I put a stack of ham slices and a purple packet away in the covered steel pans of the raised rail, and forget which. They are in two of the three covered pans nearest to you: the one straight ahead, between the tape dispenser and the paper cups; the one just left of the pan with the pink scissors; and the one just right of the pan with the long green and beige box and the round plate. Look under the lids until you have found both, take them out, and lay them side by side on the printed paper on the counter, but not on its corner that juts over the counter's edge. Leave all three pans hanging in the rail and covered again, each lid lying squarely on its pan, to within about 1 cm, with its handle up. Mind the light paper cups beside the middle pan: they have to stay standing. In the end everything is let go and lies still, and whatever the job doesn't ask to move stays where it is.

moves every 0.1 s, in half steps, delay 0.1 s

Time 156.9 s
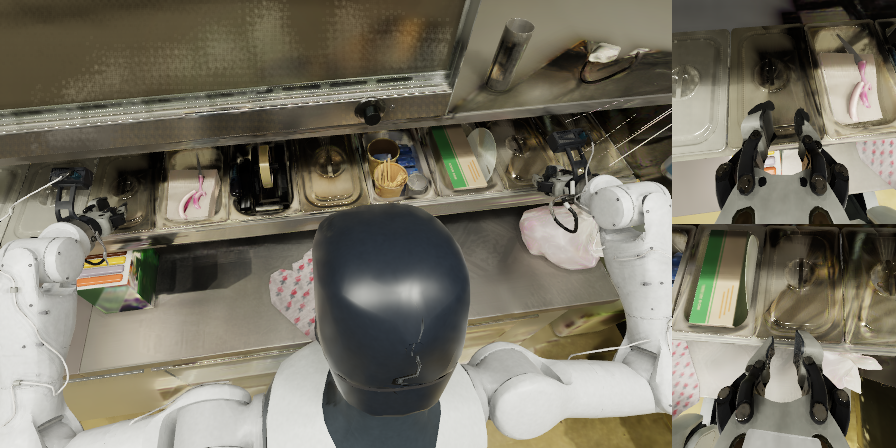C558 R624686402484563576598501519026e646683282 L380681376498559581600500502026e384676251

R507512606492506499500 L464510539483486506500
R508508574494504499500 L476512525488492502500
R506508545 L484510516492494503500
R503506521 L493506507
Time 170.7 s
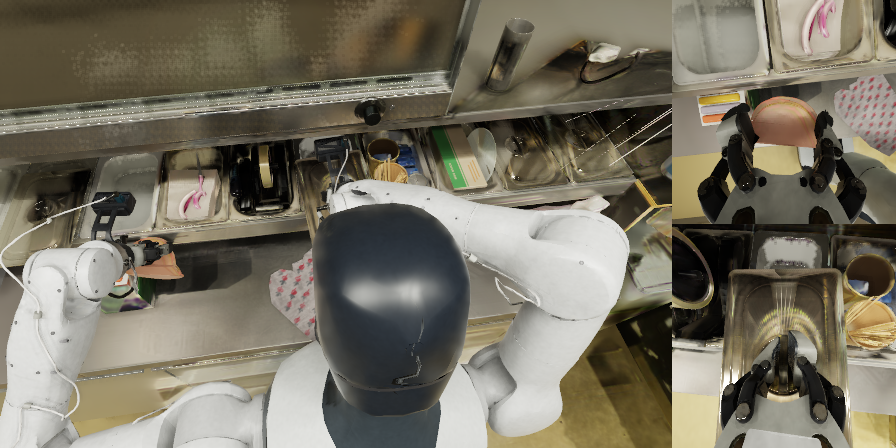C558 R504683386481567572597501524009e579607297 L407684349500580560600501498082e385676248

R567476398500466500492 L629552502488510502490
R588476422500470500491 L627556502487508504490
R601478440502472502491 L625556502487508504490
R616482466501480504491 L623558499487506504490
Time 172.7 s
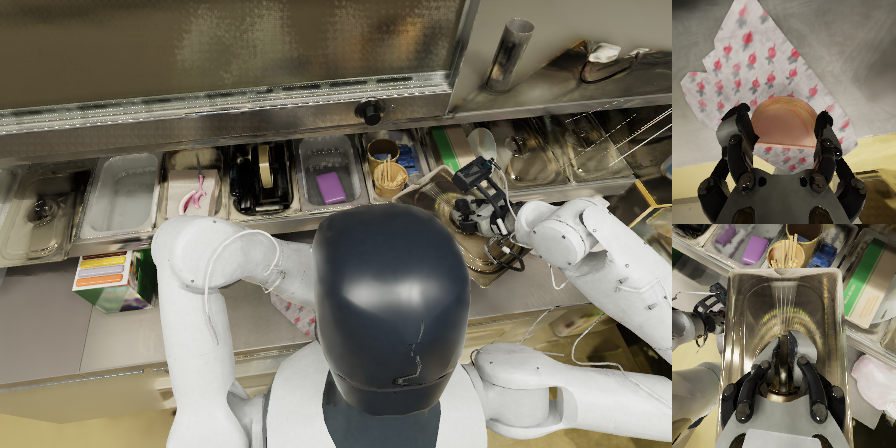C558 R563675365454567559580501561009e642648264 L510738352501590543599505489082e453625314

L501556549510500499490
L501556533508500499490e533536523
L501548522508500499490e530532518
L500534516508500501490
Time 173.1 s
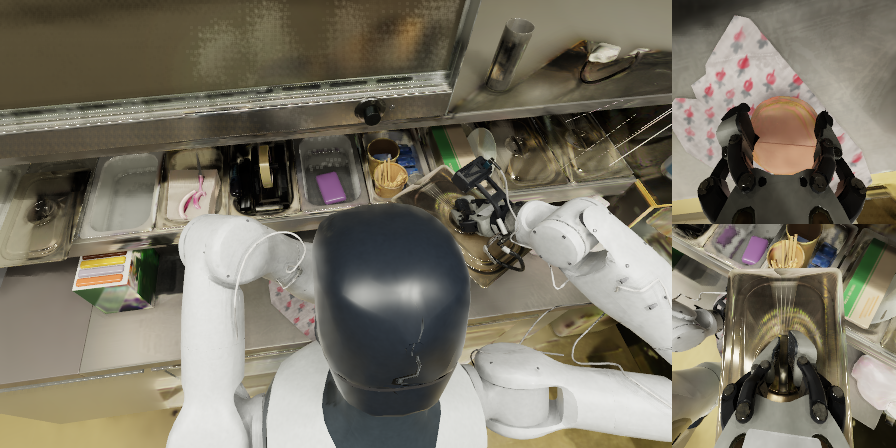C558 R563675365454567559580501561009e642648264 L510748361501587550599505489082e460631318

L501528510506500501490
L501516506502500498527
L500506502500500498527
L502500500500500500523
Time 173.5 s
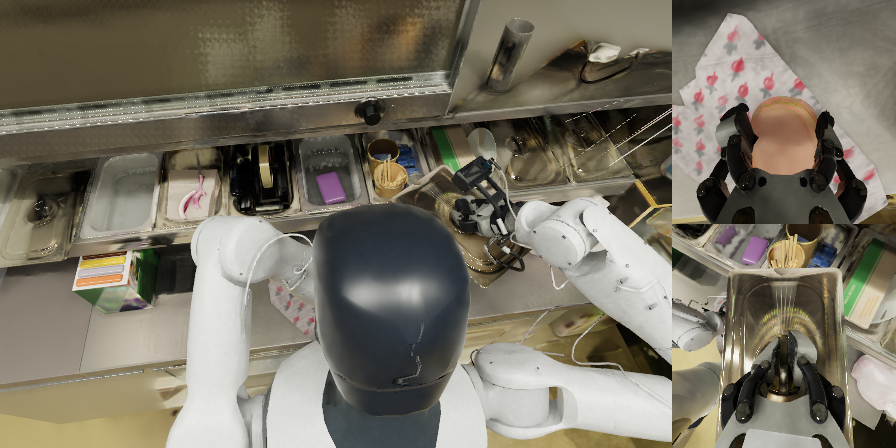C558 R563675365454567559580501561009e642648264 L510752363501585553599506489093e463635321

L502500500500500500506
hold
hold
hold
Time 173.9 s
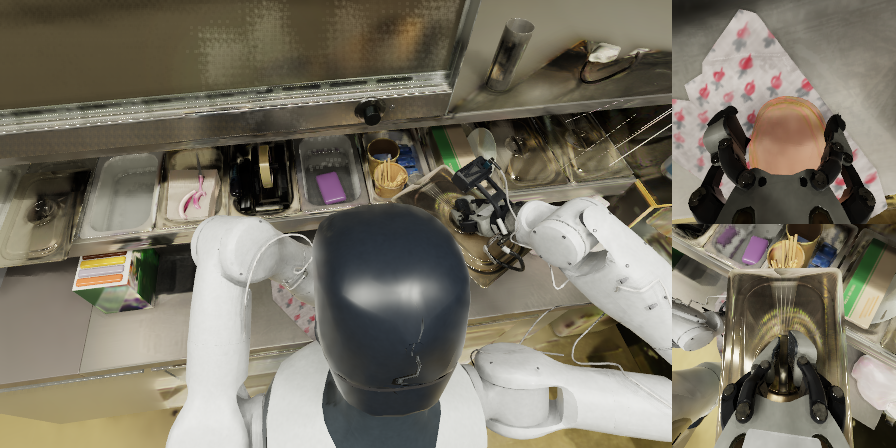C558 R563675365454567559579501561009e642648264 L510752363501585553599506489107e463635320

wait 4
L500486498
L501474496
L501452480
L501438462
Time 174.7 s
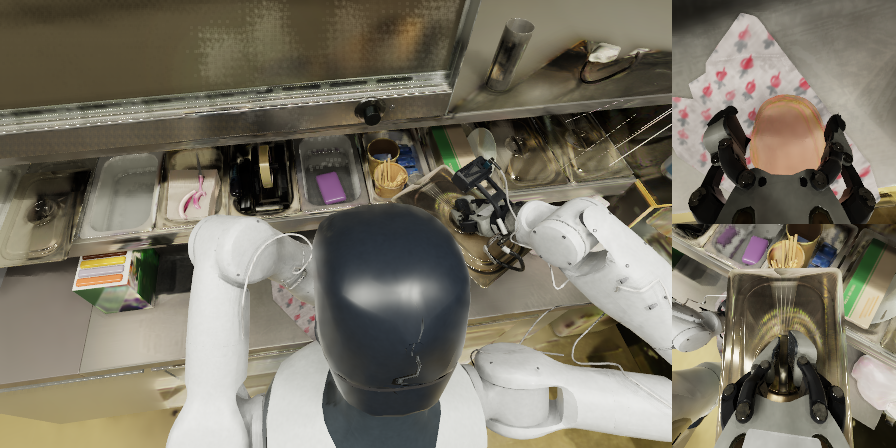C558 R563675365454567559579501561009e642648264 L510749362501585552599506489107e462632319

L495418465500496498474
L483406475499490496474
L475384492499490496484
L471370502501490496500e455414405
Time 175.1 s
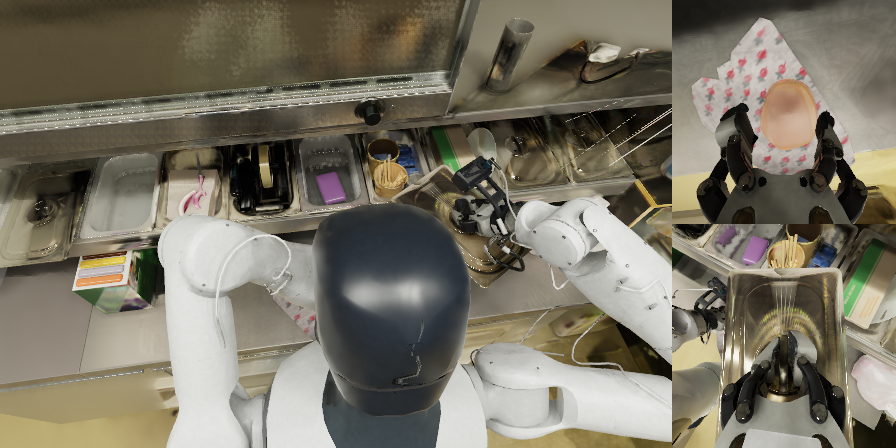C558 R563675365454567559579501561009e642648264 L508733355500587550600504494083e455620310

L479360517513496496500e469418391
L484356526523502497500
L490360531525506497500
L495366536526508500500e485460407
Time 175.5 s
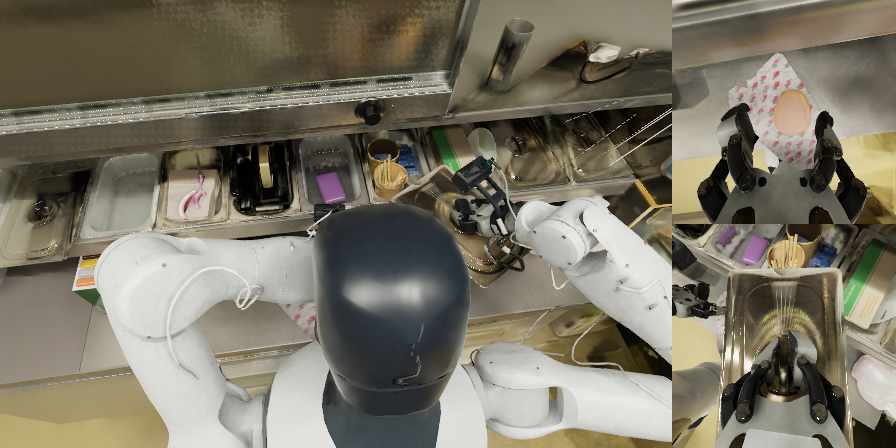C558 R563675365454567559579501561009e642648264 L504705358502582557600502495082e447607292

L497390550524500499500e514468427
L492408568524494501500
L493442590518488501500
L493466606512482500500
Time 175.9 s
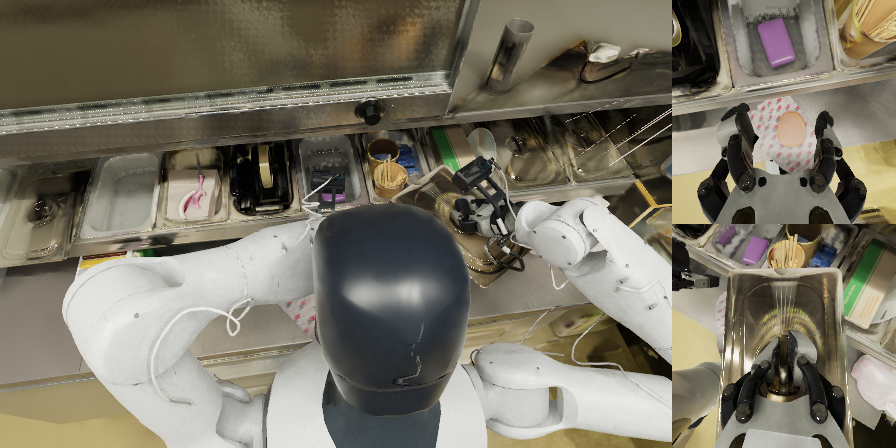C558 R563675365454567559579501561009e642648264 L504685369502572569600502495082e449602282

L491494622506476501500e579520554
L489508632502472500500e592532564
L485528619494472501500
L484548601484472498500
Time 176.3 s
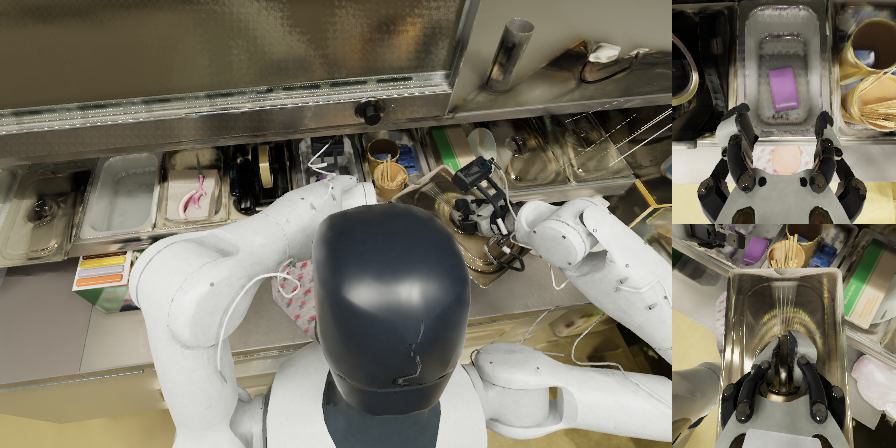C558 R563675365454567559579501561009e642648264 L503684393490570571599502512082e462607292

L486564567477478495500
L490568541475484492500
L493554521480488495500
L494538511486492496500
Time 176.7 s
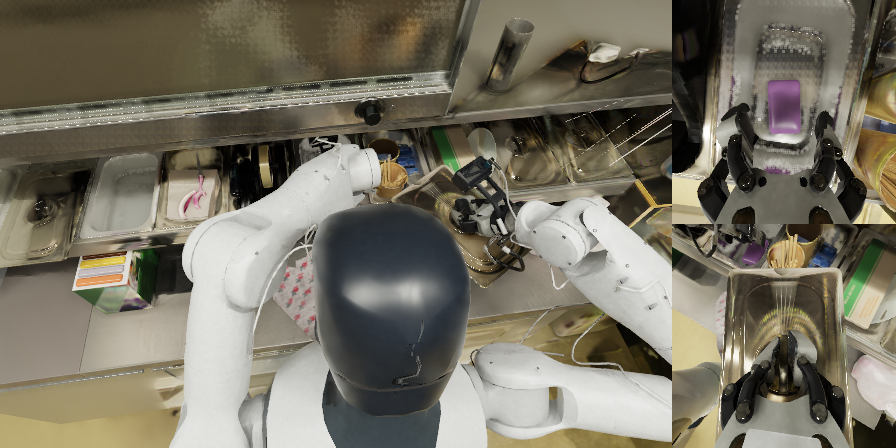C558 R563675365454567559579501561009e642648264 L501696405484581556597502525082e469618306

L495518505494496499500
L493506503
hold
hold
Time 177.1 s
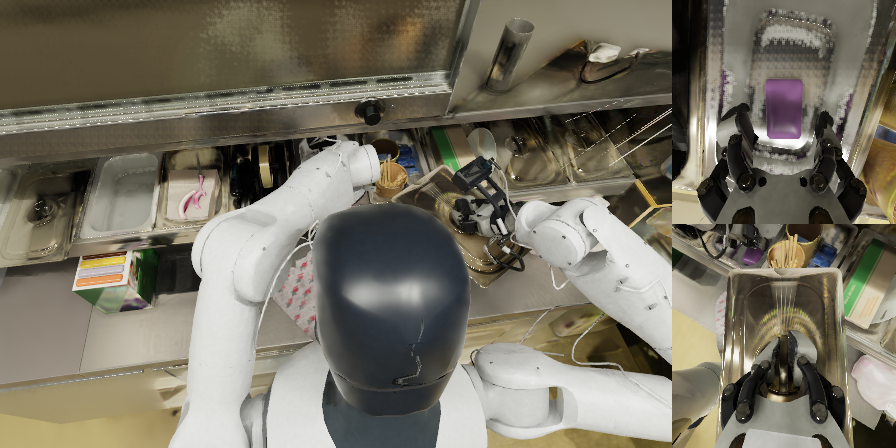C558 R563675365454567559579501561009e642648264 L501699406484584552596502527082e470621309

hold
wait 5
L500508500
L500516500498498498500
L502528498494496497500
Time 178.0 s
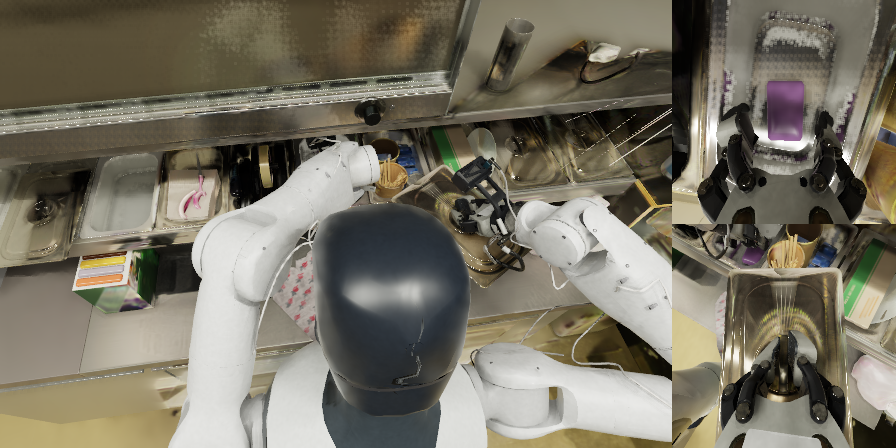C558 R563675365454567559579501561009e642648264 L501700407483583552596502528082e470622310

L502532500494496499500
L502530498494496499500
L502526498
L502514500498500498460
